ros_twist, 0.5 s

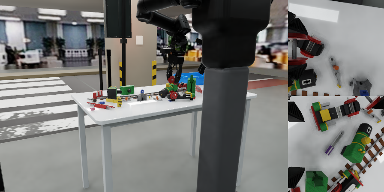R 337 -156 169, 32 30 -90, 79 -61 8, 83. L 336 60 134, 11 9 -99, 98 17 13, 54. Camera -729 828 344, 86 -46 -23, -47 -88 0

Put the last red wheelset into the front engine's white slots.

right_twist: {linear: {x: 0.000, y: 0.000, z: 0.000}, angular: {x: 0.00, y: 0.00, z: 0.00}}
right_gripper: {position: 0.083}
left_twist: {linear: {x: -0.002, y: -0.072, z: -0.069}, angular: {x: -0.08, y: 0.19, z: -0.68}}
left_gripper: {position: 0.012}
